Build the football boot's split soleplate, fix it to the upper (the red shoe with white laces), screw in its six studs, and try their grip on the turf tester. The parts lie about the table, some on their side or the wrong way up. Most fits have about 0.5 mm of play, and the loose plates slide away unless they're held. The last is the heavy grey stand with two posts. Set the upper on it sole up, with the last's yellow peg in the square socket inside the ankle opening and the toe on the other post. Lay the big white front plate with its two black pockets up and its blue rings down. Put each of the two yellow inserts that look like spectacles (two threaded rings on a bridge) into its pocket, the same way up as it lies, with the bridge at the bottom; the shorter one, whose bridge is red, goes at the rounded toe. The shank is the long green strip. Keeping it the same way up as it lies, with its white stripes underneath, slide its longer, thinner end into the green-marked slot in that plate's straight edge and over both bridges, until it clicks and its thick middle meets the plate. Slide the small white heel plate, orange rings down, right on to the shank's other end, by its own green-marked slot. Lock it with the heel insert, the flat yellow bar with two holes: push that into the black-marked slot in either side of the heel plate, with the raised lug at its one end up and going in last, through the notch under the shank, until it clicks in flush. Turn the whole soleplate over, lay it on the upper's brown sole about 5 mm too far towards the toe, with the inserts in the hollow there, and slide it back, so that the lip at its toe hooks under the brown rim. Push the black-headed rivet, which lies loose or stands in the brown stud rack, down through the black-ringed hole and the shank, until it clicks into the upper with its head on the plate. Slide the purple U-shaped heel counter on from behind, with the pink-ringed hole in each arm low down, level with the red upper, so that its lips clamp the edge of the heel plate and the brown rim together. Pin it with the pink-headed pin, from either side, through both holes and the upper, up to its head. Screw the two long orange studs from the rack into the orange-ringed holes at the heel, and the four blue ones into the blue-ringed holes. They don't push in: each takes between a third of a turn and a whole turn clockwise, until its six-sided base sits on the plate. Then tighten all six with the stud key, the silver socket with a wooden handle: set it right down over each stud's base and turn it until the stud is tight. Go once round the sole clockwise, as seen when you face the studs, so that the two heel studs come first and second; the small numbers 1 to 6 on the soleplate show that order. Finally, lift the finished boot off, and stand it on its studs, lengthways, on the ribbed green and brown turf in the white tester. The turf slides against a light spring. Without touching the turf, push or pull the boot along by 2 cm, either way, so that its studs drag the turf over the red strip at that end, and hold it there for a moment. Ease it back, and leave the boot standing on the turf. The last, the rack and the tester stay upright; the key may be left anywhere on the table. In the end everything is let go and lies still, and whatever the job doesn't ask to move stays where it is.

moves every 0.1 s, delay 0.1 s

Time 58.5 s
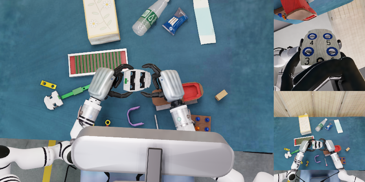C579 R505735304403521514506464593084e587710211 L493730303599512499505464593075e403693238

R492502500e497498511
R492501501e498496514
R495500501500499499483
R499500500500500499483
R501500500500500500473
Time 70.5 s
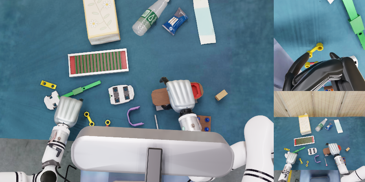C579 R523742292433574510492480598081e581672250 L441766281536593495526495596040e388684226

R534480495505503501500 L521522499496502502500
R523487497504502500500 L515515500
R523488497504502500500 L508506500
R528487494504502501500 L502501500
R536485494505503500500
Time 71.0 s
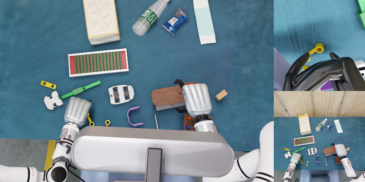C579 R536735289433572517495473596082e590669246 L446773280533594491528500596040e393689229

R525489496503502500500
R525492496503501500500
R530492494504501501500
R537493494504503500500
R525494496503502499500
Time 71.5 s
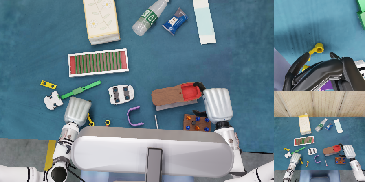C579 R550730286433570524499467594082e599665239 L446773280533594491528500596040e393689229

R526496496503502499500
R531496495503502500500
R539497494504503499500
R526497495503501500500
R526499495502501500500
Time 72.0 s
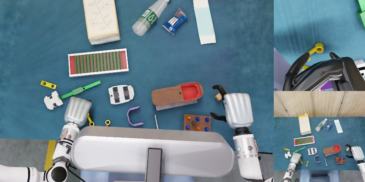C579 R565729283434569530502462592082e605662231 L446773280533594491528500596040e393689229

R531499495503501500500
R538501493503502498500
R525500495
R525500496502502499500e508499485
R531501495503502500500e510501482
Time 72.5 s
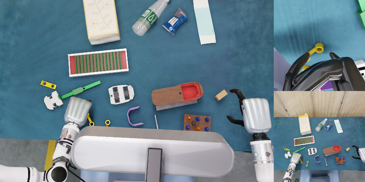C579 R579729280435568534504458591082e609661225 L446773280533594491528500596040e393689229

R537502493503503500500
R525501495
R520500496502501499500
R519500497
R518501496501501500500
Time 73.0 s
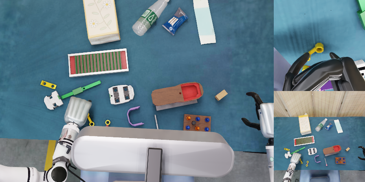C579 R591730278436566539506455589082e612661219 L446773280533594491528500596040e393689229

R514501497
R511501497501501500500
R509501498
R507500498
R507499499
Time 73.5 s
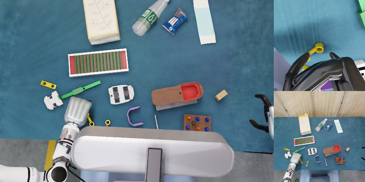C579 R599730276437566541508453588082e613663216 L446773280533594491528500596040e393689229

R507500499501500500500
R507500499
R504500499
hold
hold
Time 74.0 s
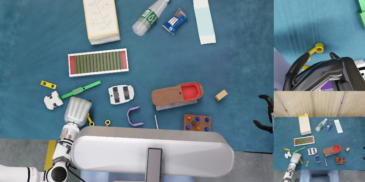C579 R602731276437566541507452588082e613663215 L446773280533594491528500596040e393690229

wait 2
L501506500500501501500
L502510500
L502511499
L501507499
L500506499
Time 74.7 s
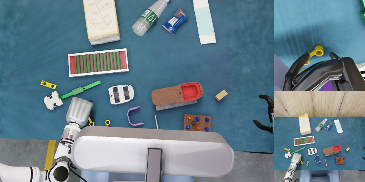C579 R602730276437566541508452588082e613663215 L447776280532594490529500596040e394691229

L500507500
L500508500
L501507499
L500504499499500500479
L500502499499500500479
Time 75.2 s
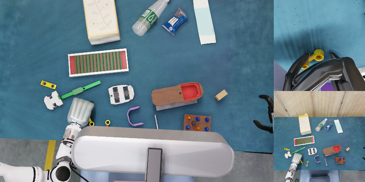C579 R602730276437566541508452588082e613663215 L448779280532594490529500596034e395693229

L499502500500499500477
L499501501500499500484
L499501500500500500486
L498501500500500500486
L498501500500500501486
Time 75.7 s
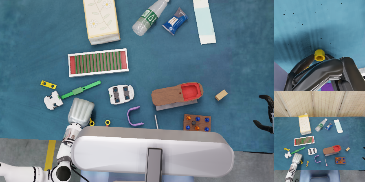C579 R602730276437566541508452588082e613663215 L448780280533594490529500596018e396694229

L498501499
hold
hold
hold
L499485501
L499469502499502500490
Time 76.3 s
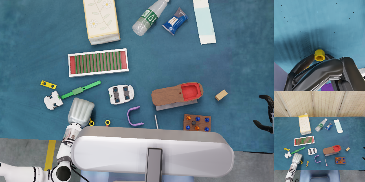C579 R602730276437566541508452588082e613663215 L447779280532594490529501596018e395692229

L500472517502510499490
L499488526502516500490
L496499526502518502490
L497500523502516502490
L497501518502513502490
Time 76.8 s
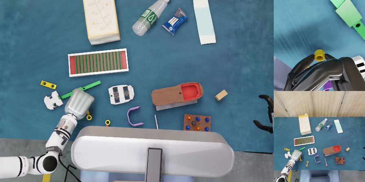C579 R602730276437566541508452588082e613663215 L448773287531594483547500588018e391681235

L498500511501508501490
L499502507501505501490
L500504507501504501490
L501505507501504501490
L502505506501505500490
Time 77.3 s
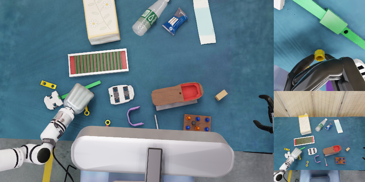C579 R602730276437566541508452588082e613663215 L446775292528594481556500583018e391678237

L502504505501505500490
L501504505501504501490
L503504505501504500490
L503502503501503500490
L502500501
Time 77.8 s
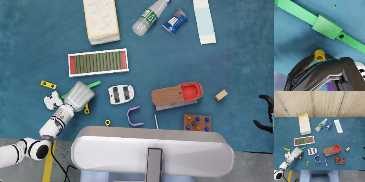C579 R602730276437566541508452588082e613663215 L446777294527594480561500579018e393679238

L503499501
L503499501
L502499501
L502498501
L502499500
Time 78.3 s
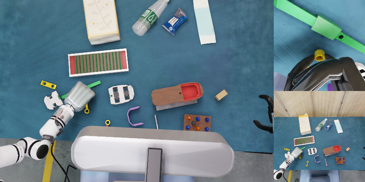C579 R602730276437566541508452588082e613663215 L447777294526594480561500579018e393679238

L501499500
hold
hold
hold
L500502501500499499490
L500505501500499498490
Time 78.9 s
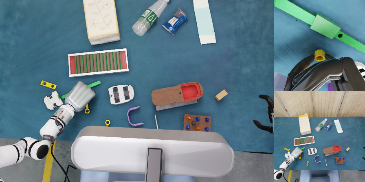C579 R602730276437566541508452588082e613663215 L447777294526594480562500579018e393679238

L499508501501499498490
L499506500
L499503499500500500514
L500500500
L499499500500500500518
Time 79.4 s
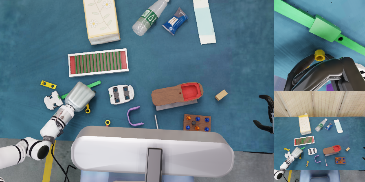C579 R602730276437566541508452588082e613663215 L447779294529594481561497579019e394681238

L499499500500500500510
L499499500500500500506
hold
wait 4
L498485500499498500500
L496470501499496499500
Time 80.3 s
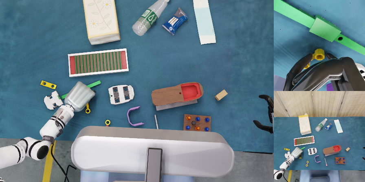C579 R602730276437566541508452588082e613663215 L447778294529594480561498579027e393681237

L496473501499490495500
L497486498499485493500
L498495494497483492500
L501497494497483492500
L501498494498483492508
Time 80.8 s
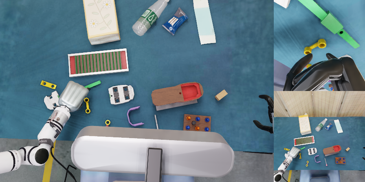C579 R602730276437566541508452588082e613663215 L445769293540590485542496591027e389677234

L501499494498484492508
L500499495498485493525
L501499495498486493523
L502500495498486493533
L501500495498486494524
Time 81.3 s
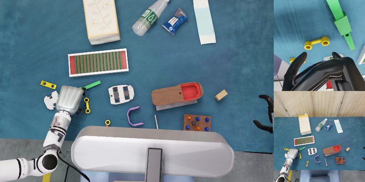C579 R602730276437566541508452588082e613663215 L444769291553585494519495598050e389683230

L501500495498485493517
L501500495498484492509
L501503496498488495506
L503506497499493497500
L503507498499494497500
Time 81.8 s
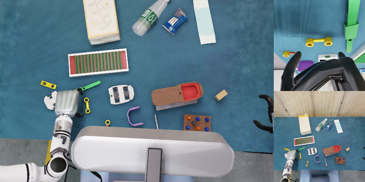C579 R602730276437566541508452588082e613663215 L444769289561579506493498600074e392690227

L502508498499494497500
L502507499499495498500
L501505499
hold
hold
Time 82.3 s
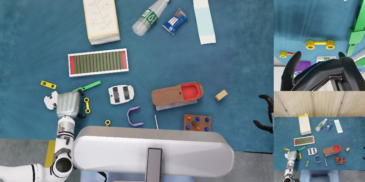C579 R602730276437566541508452588082e613663215 L445772288563577509486500599075e395694225

hold
L503506501
L504510501500499499500
L506510500
L505508500
L504507500
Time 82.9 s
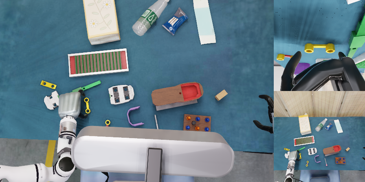C579 R602730276437566541508452588082e613663215 L446775288564576510485500599075e397697225

L503507500
L503507500
L504507500
L503504500500500500484
L502502499500501500484
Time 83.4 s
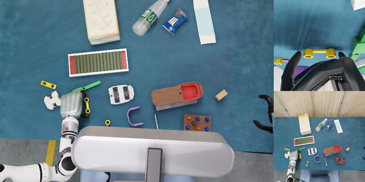C579 R602730276437566541508452588082e613663215 L447778288564576510484500599074e398698225

L501500500500501500492
hold
hold
hold
L500500500500500500481
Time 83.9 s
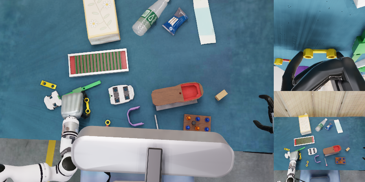C579 R602730276437566541508452588082e613663215 L447778288564576510485500599065e398699225

L500500500500500500481
L500500500500500500484
L500500500500500500484
L500500500500500500484
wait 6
L502483500
L504466501500500499490
L517472509504499493490
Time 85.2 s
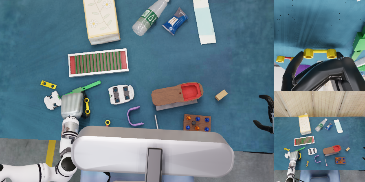C579 R602730276437566541508452588083e613663215 L448774288564577509486500599064e398698226

L527488513506499490490
L535496512506500490490
L525497509504500493490
L525498509504500493490
L527498511505499492490
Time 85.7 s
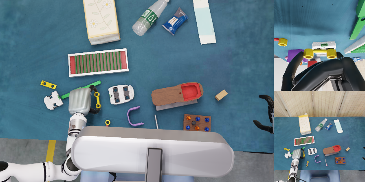C579 R602730276437566541508452588083e613663215 L460769293574566516484495599064e401700227

L530498510505500492490
L524499509505500493490
L515500506503500496490
L512503504502500497490
L511504504502500496490
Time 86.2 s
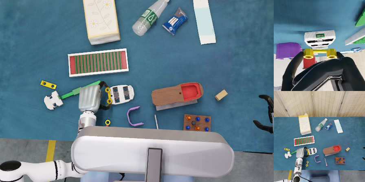C579 R602730276437566541508452588083e613663215 L470768297581556520482490598064e408705227

L510505503502500497490e510502508
L508505503e510501509
L507505502501500499490
L507504502
L508503502501500498490
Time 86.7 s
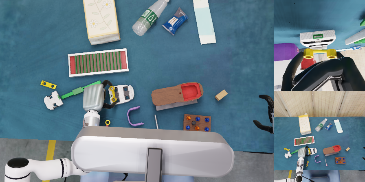C579 R602730276437566541508452588083e613663215 L474771299583552522481489598064e412706229

L508503502
L505502501501500499490e506499507
L503500500e503498507
hold
hold
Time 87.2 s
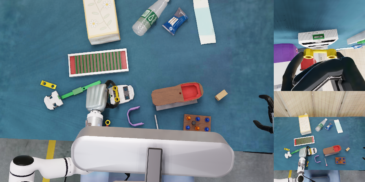C579 R602730276437566541508452588083e613663215 L477771299584549522481488597064e415707230

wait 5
L499502501501501498490
L499504501502501497490
L498506500
L501507499
L503506498
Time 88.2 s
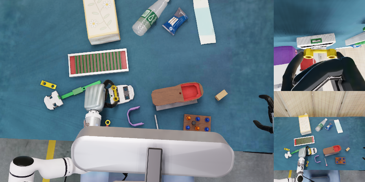C579 R602730276437566541508452588083e613663215 L476773300585547523481487597064e415707230

L503506498
L503503497e505499506
L502502495e504498506
L501502497497501499490
L500502500494500498490
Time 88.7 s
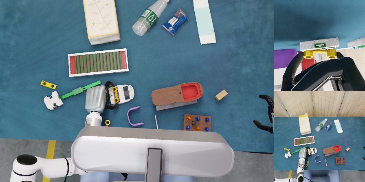C579 R602730276437566541508452588083e613663215 L476775298585547522481487597064e416707231

L500502501492500498490
L500501501491500498490
L499501500494500501490
L499500499498500503490
L501500499498500508490e509496513
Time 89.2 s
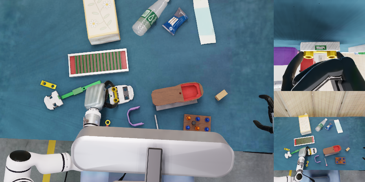C579 R602730276437566541508452588083e613663215 L476776299585549517481498598064e414704235

L502500499497500512490e515495518
L504501499497500513490
L504501499497499513490
L504502498496499513490
L504502498496499513490
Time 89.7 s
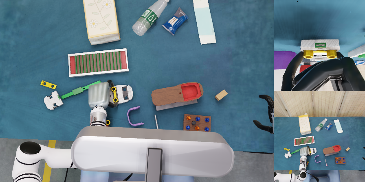C579 R602730276437566541508452588083e613663215 L476776299572568515482497598064e421702241

L503502498497500507514
L503502498e506497506
L502502498499500500496e503497504
L502502497499500500491
L501502497
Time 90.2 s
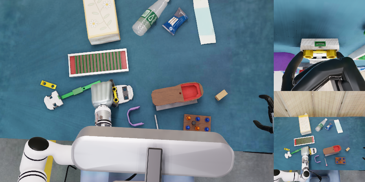C579 R602730276437566541508452588083e613663215 L476776299565575514481498598065e426702243

L501502497
L501502498
L501502498
L501502498500501500515
L501502498500501500515
L501502498499500500506
L501502498499500500505
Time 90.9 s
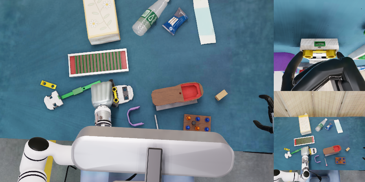C579 R602730276437566541508452588083e613663215 L476776299565574515481497598067e426702243

L501502498
L501502498
L501502497
L501502497
L499494497
L497486497
L493478501
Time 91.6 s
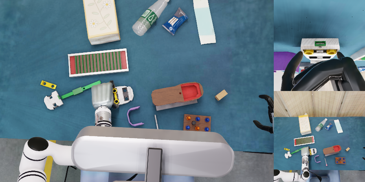C579 R602730276437566541508452588083e613663215 L476775297565575513482499598068e425701244

L491475504
L494484503e495489509
L497493504e500493507
L499497504
L498496504
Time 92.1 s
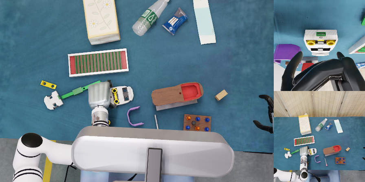C579 R602730276437566541508452588083e613663215 L475769297565575513482499598068e422698246

L498497504
L499497504
L499497503
L500497502
hold
hold
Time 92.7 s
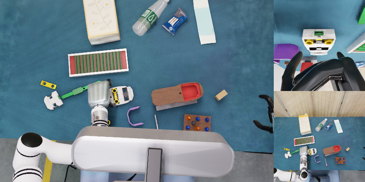C579 R602730276437566541508452588083e613663215 L474768298565575514481498598068e422697246

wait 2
L496500486500506500500
L491501471500512501500
L489503472499510502500
L490502472499510502500
L490501468499512501500
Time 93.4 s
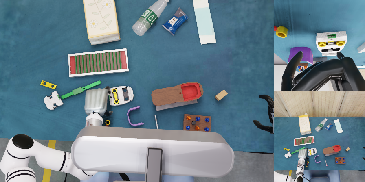C579 R602730276437566541508452588083e613663215 L472768289566575505494498600068e415695245

L490503471499510501500
L491503474499510501500
L492502475499510501500
L491502476499509502500
L494502481499507501500
